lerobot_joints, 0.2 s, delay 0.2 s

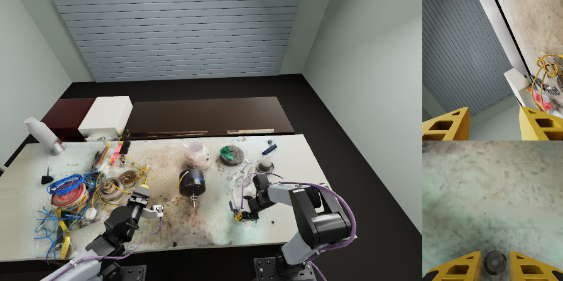R joints 9 93 35 -28 -44 -88, 206 -162 20, -6 69 -72, 99 13 4, 18. L joints -35 44 8 22 -27 109, 272 216 162, 97 -11 -21, -14 45 -88, 36. Camera -88 -46 847, 67 -2 -75, -5 -100 -1
{"right_j1.pos": 8.9, "right_j2.pos": 93.2, "right_j3.pos": 34.7, "right_j4.pos": -28.0, "right_j5.pos": -44.0, "right_j6.pos": -88.0, "right_grip.pos": 19, "left_j1.pos": -34.5, "left_j2.pos": 43.9, "left_j3.pos": 7.7, "left_j4.pos": 22.4, "left_j5.pos": -27.4, "left_j6.pos": 109.3, "left_grip.pos": 39}

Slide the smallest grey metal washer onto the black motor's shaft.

{"right_j1.pos": 15.8, "right_j2.pos": 70.8, "right_j3.pos": 27.2, "right_j4.pos": -16.9, "right_j5.pos": -34.2, "right_j6.pos": -91.2, "right_grip.pos": 15, "left_j1.pos": -34.5, "left_j2.pos": 43.9, "left_j3.pos": 7.7, "left_j4.pos": 22.4, "left_j5.pos": -27.4, "left_j6.pos": 109.3, "left_grip.pos": 40}
